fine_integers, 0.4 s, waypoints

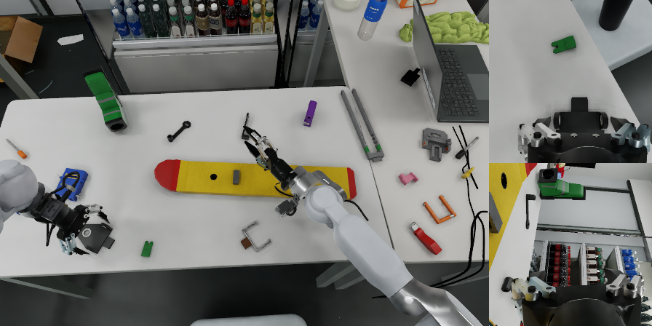R 664 21 124, 77 64 4, -9 4 100, 90. L 413 423 23, -11 -24 -97, -91 42 0, 90. Camera 168 37 896, 47 -1 -88, -3 -100 0
66448,2102,12380,6959,16699,16694,8980,41279,42349,2292,15691,-24523,2084,8980

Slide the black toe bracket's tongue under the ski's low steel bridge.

66456,2090,12407,6967,16685,16709,8980,41193,42163,1392,15704,-24536,2060,8980
